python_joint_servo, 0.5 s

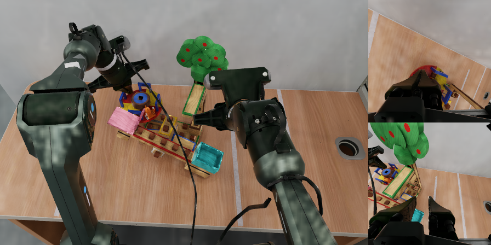R joints 10 61 -48 -3 43 3, 282 -104 202, 63 11 -77, 17 -99 0, 25. L joints 6 112 -88 -17 60 -7, 434 156 98, 24 -22 -95, 32 -90 29, 0. Camera -112 -31 712, 58 3 -81, 6 -100 0
right.servo_j([0.172, 1.058, -0.831, -0.050, 0.754, 0.049])
right.gripper.move(0.025)
left.servo_j([0.103, 1.959, -1.531, -0.292, 1.041, -0.121])
left.gripper.move(0.000)

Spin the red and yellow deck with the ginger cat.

left.servo_j([0.166, 1.850, -1.374, -0.329, 0.988, -0.040])
